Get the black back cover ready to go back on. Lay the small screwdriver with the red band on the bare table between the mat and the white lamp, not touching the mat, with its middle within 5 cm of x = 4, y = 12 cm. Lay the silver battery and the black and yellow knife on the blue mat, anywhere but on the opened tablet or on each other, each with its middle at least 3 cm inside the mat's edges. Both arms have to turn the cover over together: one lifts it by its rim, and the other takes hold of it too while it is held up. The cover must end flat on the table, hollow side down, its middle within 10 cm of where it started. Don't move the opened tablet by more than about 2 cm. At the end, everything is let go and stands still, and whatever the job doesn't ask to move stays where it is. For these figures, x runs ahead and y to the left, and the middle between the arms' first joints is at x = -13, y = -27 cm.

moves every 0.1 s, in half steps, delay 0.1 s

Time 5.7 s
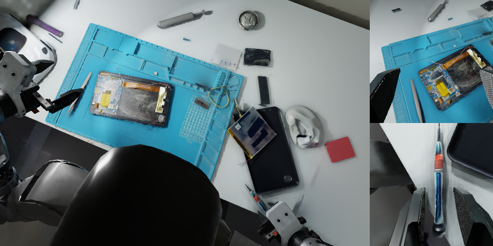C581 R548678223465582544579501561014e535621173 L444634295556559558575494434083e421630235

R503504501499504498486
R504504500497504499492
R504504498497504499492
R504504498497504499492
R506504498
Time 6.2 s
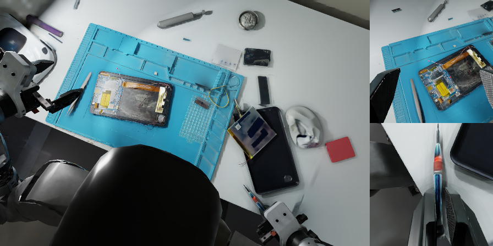C581 R548678223465582545580501560009e534621173 L444634295556559558575494434083e421630235

R506504498
R504504498
R504504500
R506504500
R506504498
R504504498
R504504498
R504504498
R506504498
R504504498
R504504498
R504504498
R504480498
R506454498
R488442518498498505492
R469440545501494513492
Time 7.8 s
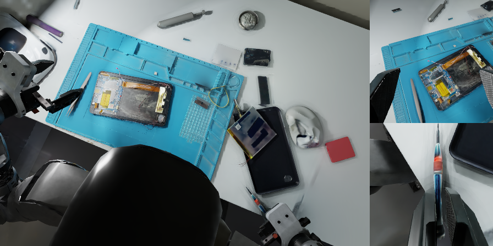C581 R549673223467584543581502559009e536620173 L444634295556559558575494434083e421630235

R451458559497492519492
R443470562494492522492
R437480558490490523492
R434484555488490524492
R431486554487490527492
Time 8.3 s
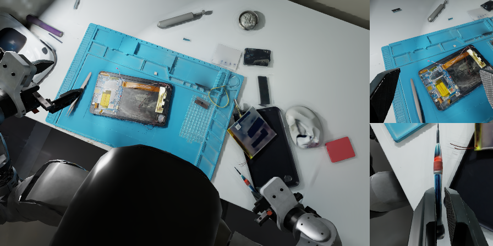C581 R539667237454580538576513563009e544624180 L444634295556559558575494434083e421630235

R432486550487492527492
R433486547486490525492
R433488547486490525492
R435488548486490523492
R435490548486490523492
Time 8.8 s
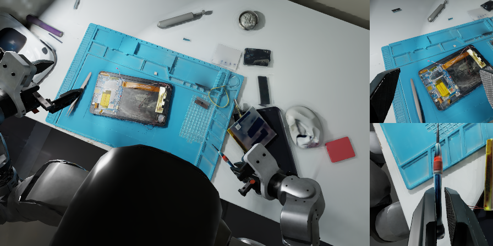C581 R526663251439574530568529567009e552632197 L444634295556559558575494434083e421630235

R435490548484490524492
R437490547484488524492
R440488548486488523492
R440488548486488523492
R441486550488490522492
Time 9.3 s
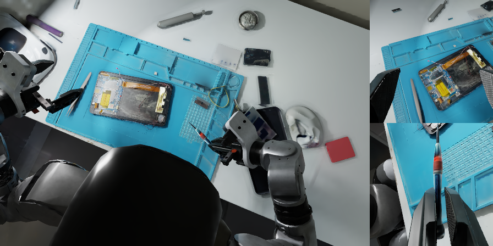C581 R513661264426565520558545568009e552637217 L444634295556559558575494434083e421630235

R442486554489488522492
R442484554489488522492
R448484552491488521492
R462486535495492515492
R467484531498492512492
